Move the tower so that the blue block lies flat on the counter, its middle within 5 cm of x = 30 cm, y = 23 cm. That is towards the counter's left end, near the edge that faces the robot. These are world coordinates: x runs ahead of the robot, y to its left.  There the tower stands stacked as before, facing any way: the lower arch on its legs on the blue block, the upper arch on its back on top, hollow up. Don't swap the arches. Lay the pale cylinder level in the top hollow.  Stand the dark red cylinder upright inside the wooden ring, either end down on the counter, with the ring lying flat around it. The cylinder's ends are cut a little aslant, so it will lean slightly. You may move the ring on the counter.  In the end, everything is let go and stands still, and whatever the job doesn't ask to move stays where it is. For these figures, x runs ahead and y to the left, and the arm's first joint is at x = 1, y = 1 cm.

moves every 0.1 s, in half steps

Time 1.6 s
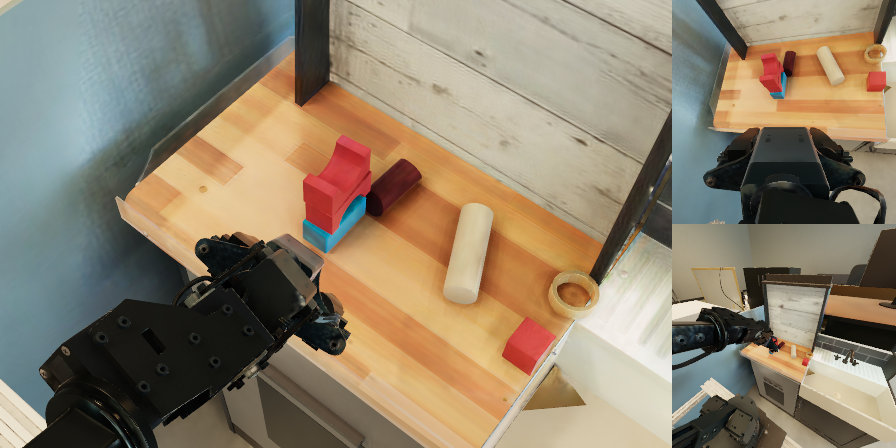C557 R491621317512577563419471551049

R484562549502502502500
R486564547497504496500
R485544529
R485542531495498493500
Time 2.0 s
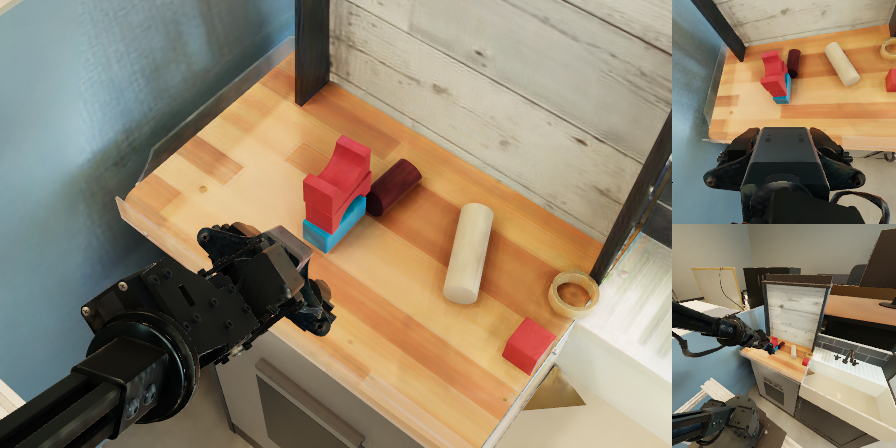C557 R490630325516576563420472554049

R494542548500504486500
R488540539496500490500
R485544541496498489500
R492550548497502480500
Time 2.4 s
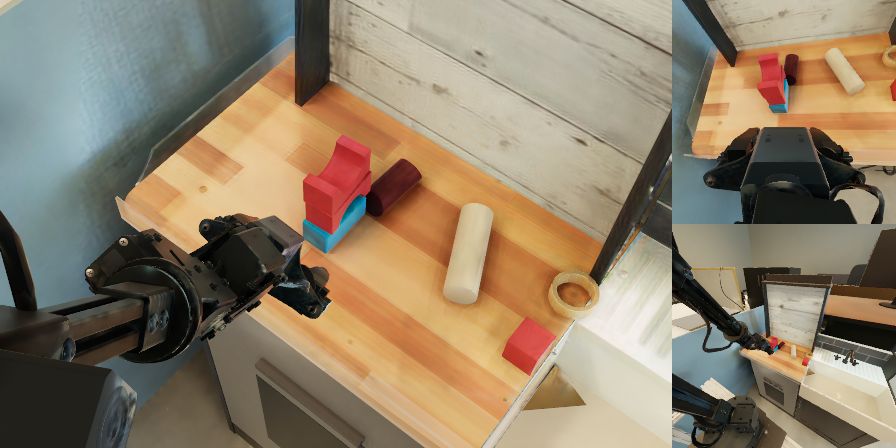C557 R490638332526574562420480557049

R489548542493502483500
R486548537493500481500
R492542538499500480500
R492542536497500482500
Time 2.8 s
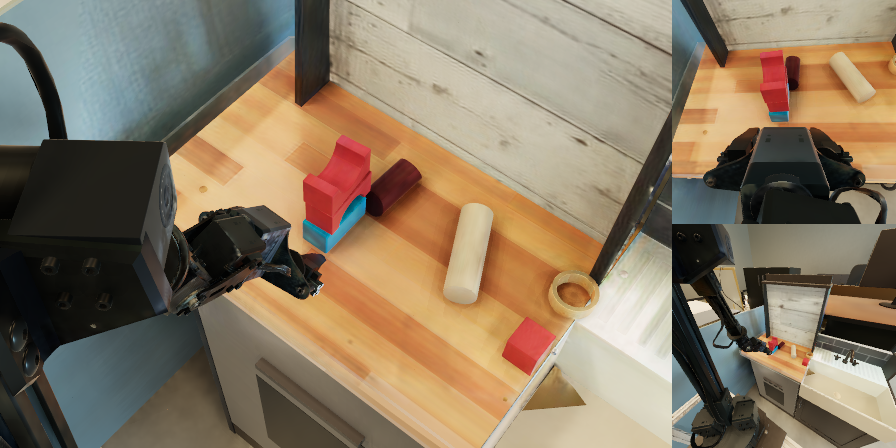C557 R489646339537572559420492560049

R493536530496500487500
R493524519498500490500
R499518516499500494500
R501516516499502496500
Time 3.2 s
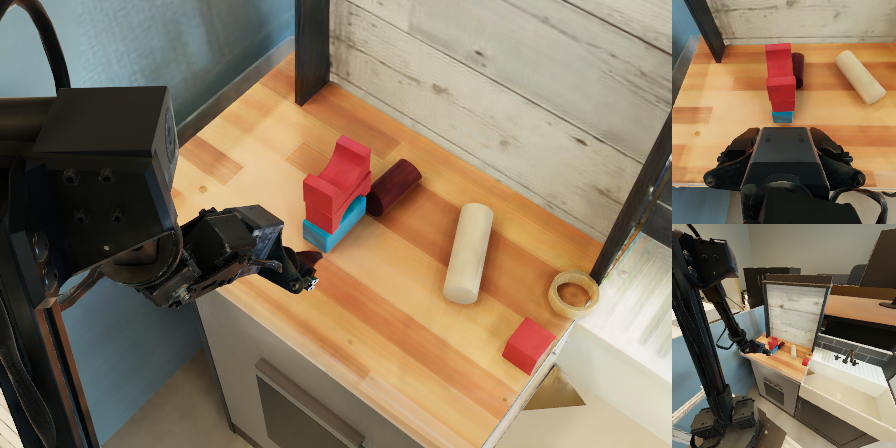C557 R489651343541571558420497561049

R503516518
R502516514499502496500
R502514514
R502512514499502496500
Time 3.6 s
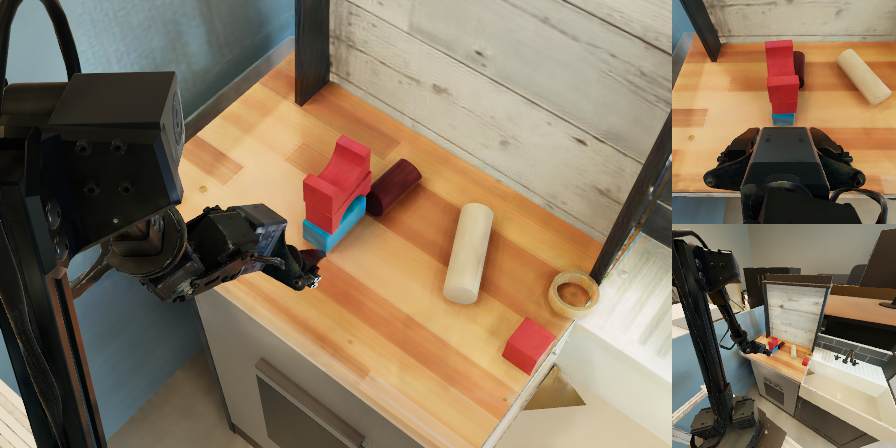C557 R489653344543571557421498561049

R502512514
R502508510
R501504506
R499500506
